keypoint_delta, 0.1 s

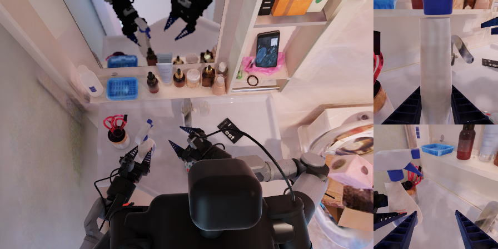R -38 1012 319, -77 24 59, 61 1 79, 67. L -164 1091 293, 41 12 91, 91 0 -41, 41. Camera 1214, 0 94 34, 100 0 0

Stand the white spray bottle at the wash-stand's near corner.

R500500500497500497503499504 L467501485461503517537503483
